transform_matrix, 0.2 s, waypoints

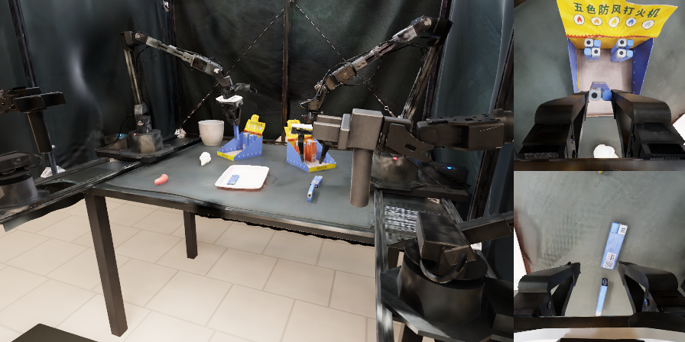R -53 -224 80, -2 6 -100, 20 -98 -7, 45. L 187 151 139, 28 -21 -94, -52 -85 3, 24. Camera -979 -378 350, 89 33 -32, 35 -94 0
right matrix: 0.979 0.201 -0.021 -0.053 0.202 -0.977 0.064 -0.224 -0.007 -0.067 -0.998 0.080; gripper: 0.045
left matrix: 0.805 -0.524 0.277 0.187 -0.482 -0.851 -0.208 0.151 0.344 0.034 -0.938 0.139; gripper: 0.024

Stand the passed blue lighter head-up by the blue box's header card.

right matrix: 0.993 0.116 -0.005 -0.053 0.116 -0.993 0.012 -0.238 -0.004 -0.012 -1.000 0.064; gripper: 0.046
left matrix: 0.824 -0.489 0.286 0.205 -0.452 -0.872 -0.189 0.149 0.342 0.026 -0.939 0.124; gripper: 0.000
